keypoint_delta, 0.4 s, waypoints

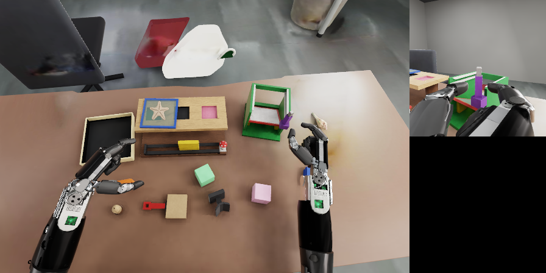R 269 523 300, -45 -17 87, 89 -2 46, 30, tips 15 24 148, 1 75 146, -6 34 79, -21 38 75, -39 42 75. L -178 510 193, 87 32 38, -16 -54 83, 97, tips -46 -18 139, -36 102 134, -20 31 71, -5 35 68, 12 40 69. Camera 667, 0 89 46, 100 0 0

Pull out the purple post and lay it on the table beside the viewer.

R485506531493500497506501504t500501500i500499500 L500500500499498504501502496t500500500
